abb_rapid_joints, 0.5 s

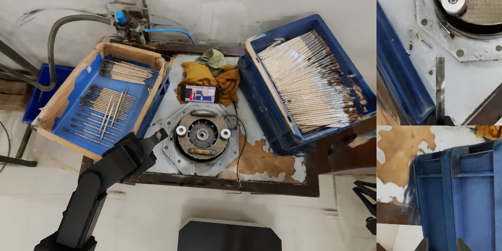R joints -87 61 67 -116 -55 50 50, 512 -180 266, 52 47 -71, 71 22 67, 19. L joints 91 -72 -79 88 81 -34 -73, 576 408 237, 42 -15 -90, -73 -65 -24, 6. Torso joints 100. Base. Camera 457 282 886, 29 1 -96, 9 -100 1
T_ROB_R: MoveAbsJ [-86.9,61.3,66.7,-116.1,-54.5,50.0,50.0], vmax, fine, tool0;
T_ROB_R: g_MoveTo 19.5;
T_ROB_L: MoveAbsJ [90.7,-72.2,-78.5,88.0,81.4,-34.2,-72.7], vmax, fine, tool0;
T_ROB_L: g_MoveTo 5.6;
Set_torso [100.0];
Set_base [0.0,0.0,0.0];

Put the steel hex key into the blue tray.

T_ROB_R: g_MoveTo 20.4;
T_ROB_L: MoveAbsJ [91.3,-72.3,-78.5,77.7,80.0,-30.5,-74.4], vmax, fine, tool0;
T_ROB_L: g_MoveTo 0.0;
